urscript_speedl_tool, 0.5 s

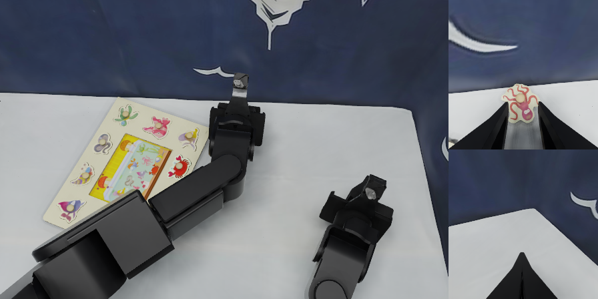R 249 669 292, 44 26 86, 89 -1 -45, 0. L 33 708 471, 11 56 82, 99 0 -14, 34. Camera 747, 0 88 47, 100 0 0

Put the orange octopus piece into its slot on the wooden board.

speedl(in_tool([0.000, 0.000, 0.000, 0.00, 0.00, 0.00]), a=5) # right
rq_move(255) # right
speedl(in_tool([0.000, -0.001, 0.037, 0.00, 0.00, 0.00]), a=5) # left
rq_move(165) # left
